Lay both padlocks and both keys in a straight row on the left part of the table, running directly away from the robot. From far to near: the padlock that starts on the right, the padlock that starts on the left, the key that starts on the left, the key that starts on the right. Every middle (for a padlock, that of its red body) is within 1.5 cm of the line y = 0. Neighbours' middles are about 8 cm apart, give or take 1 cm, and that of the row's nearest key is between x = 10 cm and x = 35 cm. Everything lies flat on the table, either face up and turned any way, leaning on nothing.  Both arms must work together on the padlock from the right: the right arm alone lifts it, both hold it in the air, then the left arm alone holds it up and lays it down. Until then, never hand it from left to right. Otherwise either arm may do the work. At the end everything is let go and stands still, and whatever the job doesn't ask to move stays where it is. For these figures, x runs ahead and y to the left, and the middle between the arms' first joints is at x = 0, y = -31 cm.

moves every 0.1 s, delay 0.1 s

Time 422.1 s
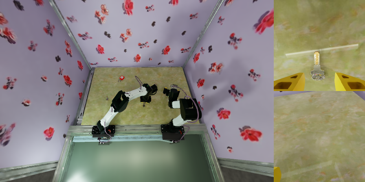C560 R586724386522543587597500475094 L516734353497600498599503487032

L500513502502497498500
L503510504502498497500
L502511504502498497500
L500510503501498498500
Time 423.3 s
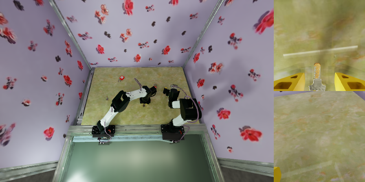C560 R586724386522543587597500475094 L516740352498600499599502489031

L497511501
L497511501
L498509501
L499506502
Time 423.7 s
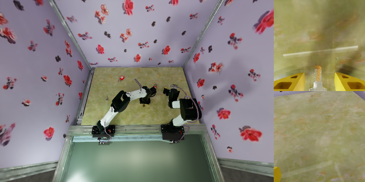C560 R586724386522543587597500475094 L516741352498600498599502490031

L499505502
L498505501
L498505501
L499505500
L499503500
L499501500
L499501500500500500468
L499501500500500500468
L497501499500500501488
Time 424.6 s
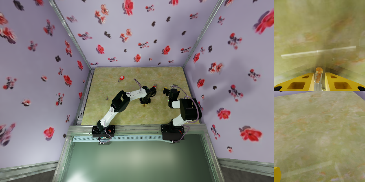C560 R586724386522543587597500475094 L517742352500600499599500490009

L496501499500500502494
L496501499500500502494
L496501500500500502494
L496501500
L496501499
L496501499
L496501499
L496501499
L496501499
L496501499
L496501499
L496490499500501502494
L496478499500502502494
L490468499500504501494
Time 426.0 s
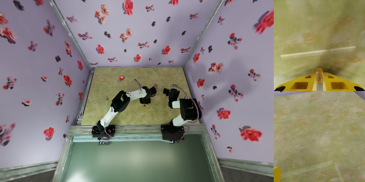C560 R586724386522543587597500475094 L517742352500600499600500490006

L486459499500507501494
L479458501502509499494
L471461501502510498494
L459471500502511499494
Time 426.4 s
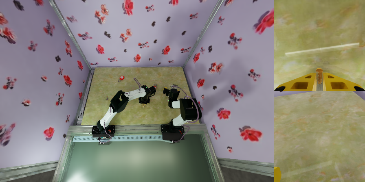C560 R586724386522543587597500475094 L513736350498600497599502486006

L456481501502511499494
L464487503502511498494
L469487506504512496494
L470487508505513494494
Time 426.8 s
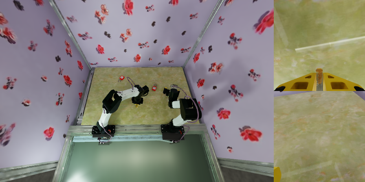C560 R586724386522543587597500475094 L497733348494600493598505480006

L466486507505514494494
L477485510506512494494
L479486511506512494494
L476489509506513494494
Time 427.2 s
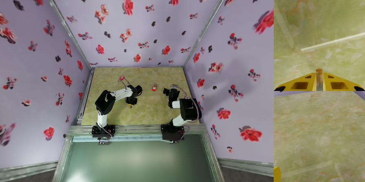C560 R586724386522543587597500475094 L484732347494600493596503472006

L466490506505514495494
L474489508505511495494
L476488510506512495494
L475490509506513495494
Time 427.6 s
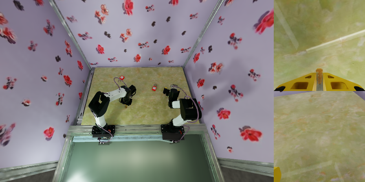C560 R586724386522543587597500475094 L473732346496600493594502465006

L465491506505514496494
L474490508505512496494
L475490509505513496494
L472491508505514496494
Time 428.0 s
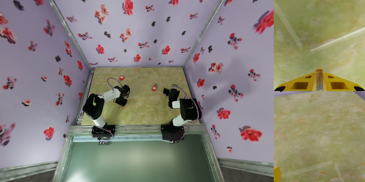C560 R586724386522543587597500475094 L462732345497600494592501460006

L463492505505514497494
L472491507505512497494
L474491507505514497494
L471492508505515497494
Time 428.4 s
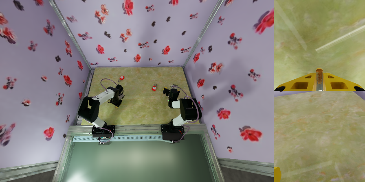C560 R586724386522543587597500475094 L450731344498600494588499453006

L462493505505515498494
L472492506505513498494
L473492506505514498494
L470493506505515498494
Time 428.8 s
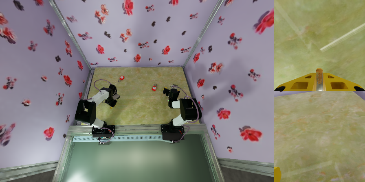C560 R586724386522543587597500475094 L439731343499600495584498446006

L473494506504512499494
L475497507505513499494
L479500507505513499494
L482501506505512499494
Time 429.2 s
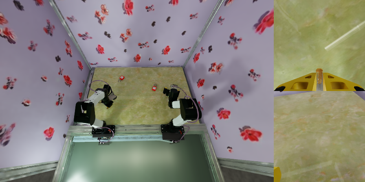C560 R586724386522543587597500475094 L430732343500600494580497441006

L487504509505510499494
L493505512506510499494
L496507512506508499494
L496507511505507499494
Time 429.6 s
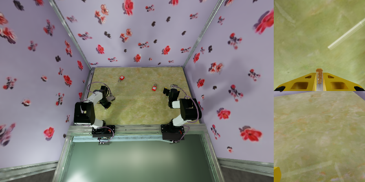C560 R586724386522543587597500475094 L426735342500600495576497436006

L498507511504505500494
L499507511504504500494
L499506510503503500494
L499506509503503500494
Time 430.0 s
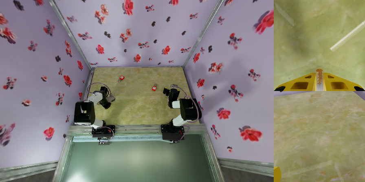C560 R586724386522543587597500475094 L425737342500600497575498434006

L499507509503503500494
L499506509502503500494
L499504509502503500494
L499501510502503500494
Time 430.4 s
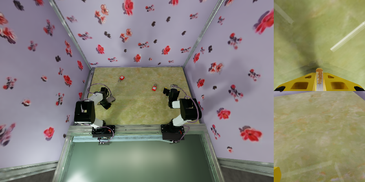C560 R586724386522543587597500475094 L425739342500600497575498434006

L499499509503503500494
L499499508502503500494
L499499508502503500494
L499499507
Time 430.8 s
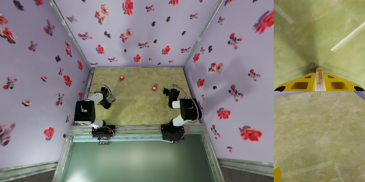C560 R586724386522543587597500475094 L425740342500600497574498433006

L499498507
L499498506
L500497506
L500497505
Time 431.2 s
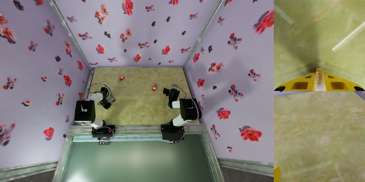C560 R586724386522543587597500475094 L425740343500600497573498431006

L500497505
L500498504
L500499502
hold
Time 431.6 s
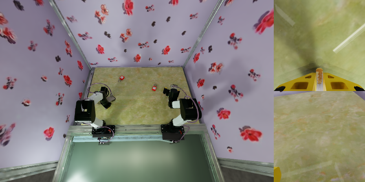C560 R586724386522543587597500475094 L425740344500600499573499431006

hold
hold
L500500499500500500516
L500500499500500500516
L500500499500500500513
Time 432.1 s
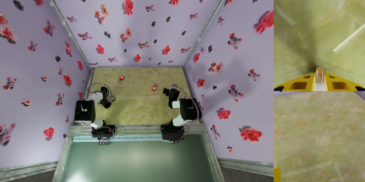C560 R586724386522543587597500475094 L425739344500600499573499431014

hold
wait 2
L500490500
L500480500
L500472504500493500524
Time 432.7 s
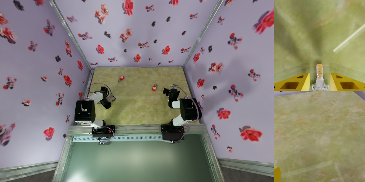C560 R586724386522543587597500475094 L425739345500600499573499431021

L499467504499486500524
L497472508498480499513
L496478510497475499500
L496486513495473499500
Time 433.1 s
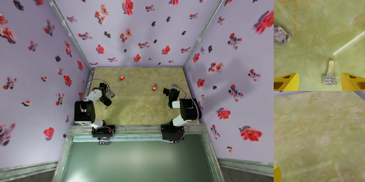C560 R586724386522543587597500475094 L424730351500600504579502439045

L497494515494472499500
L497499515493472499500
L497499516494471499500
L496497518495471499500
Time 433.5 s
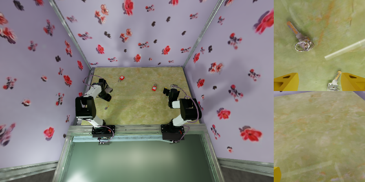C560 R586724386522543587597500475094 L423728360500600503591501460045

L496497519496471499500
L497501516495472499500
L498505512495475499500
L498508507495478499500
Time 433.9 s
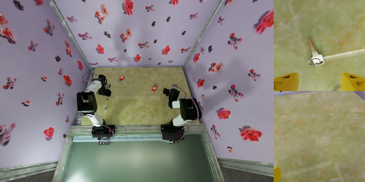C560 R586724386522543587597500475094 L422727369500600503599501483045

L499510501495484499500
L499511498496488499500
L500511498496492499500
L501511499497493499500
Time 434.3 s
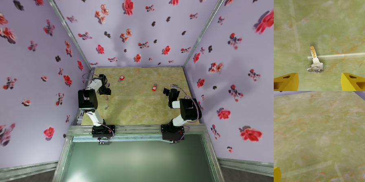C560 R586724386522543587597500475094 L421729371500600501600500496045

L501512500498494499500
L501512501499495500500
L501511502500495500500
L501510500499496500500
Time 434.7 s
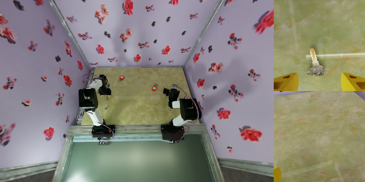C560 R586724386522543587597500475094 L421732371500600499600500500045

L501509498499496499500
L501508497498497499500
L501508496498497499500
L501508496498497499500
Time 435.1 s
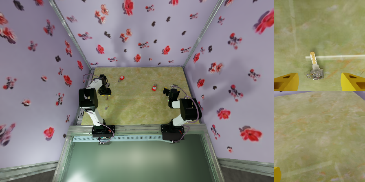C560 R586724386522543587597500475094 L421732372500600500600500501045

L501507496498498500500
L501506495
L501504496
L501502497
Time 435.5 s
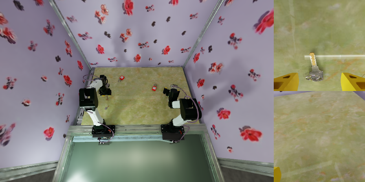C560 R586724386522543587597500475094 L421734372500600499600500503045

hold
hold
hold
L497504500500495500486
L493509501500490500486
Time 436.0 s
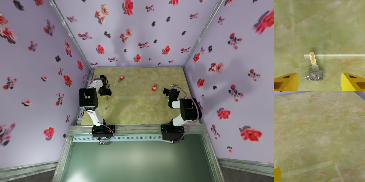C560 R586724386522543587597500475094 L421734371500600499600500504042

L494508501500491500492
L494510501500490500500
L496509502500491500500
L496510502501491500500
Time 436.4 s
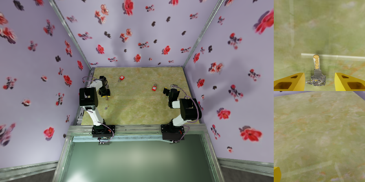C560 R586724386522543587597500475094 L420737371500600498599500511031

L497508502501493500500
L498507501501496500500
L498507503
L498508502
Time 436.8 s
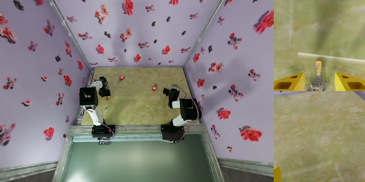C560 R586724386522543587597500475094 L419739371500600498598500518031

L499509501
L499506501
L499503502
L499503501
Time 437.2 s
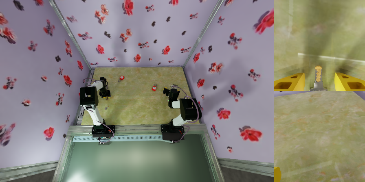C560 R586724386522543587597500475094 L419741371500600498598500518031

L499503500
L499503500
L499503500
L499502500
L499503500
L499502500
L499501500
L499501500500499500468
L499501500500499500468
L499501500500499499488
L499498500500499499494
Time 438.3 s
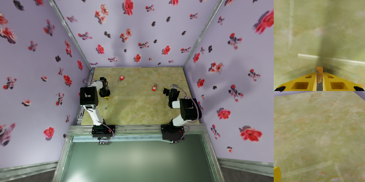C560 R586724386522543587597500475094 L419741371499600499598501519006

L500498500499500499494
L499498500499500499494
hold
hold
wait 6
